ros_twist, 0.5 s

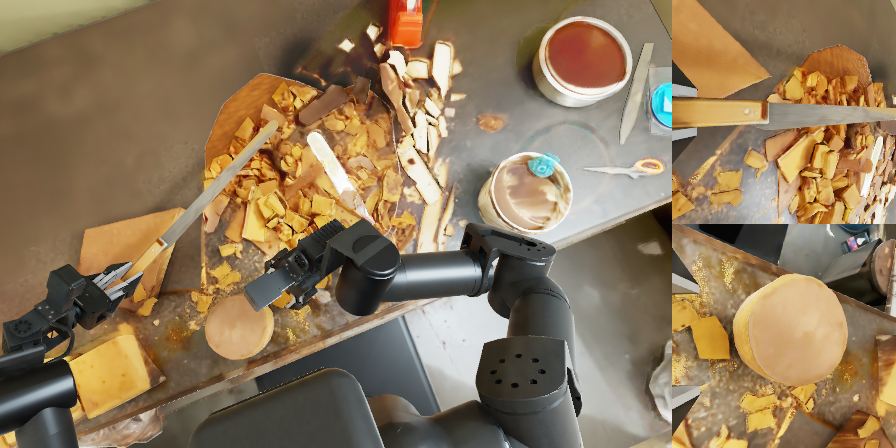R 261 11 117, -12 49 -86, 96 27 2, 69. L 389 280 136, 35 -62 -71, -88 -48 -1, 23. Camera 206 -83 1017, 15 -6 -99, -36 -93 0

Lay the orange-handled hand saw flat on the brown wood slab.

right_twist: {linear: {x: -0.001, y: 0.000, z: -0.002}, angular: {x: 0.00, y: 0.00, z: 0.00}}
right_gripper: {position: 0.070}
left_twist: {linear: {x: -0.053, y: 0.117, z: -0.016}, angular: {x: -0.01, y: 0.00, z: 0.68}}
left_gripper: {position: 0.000}
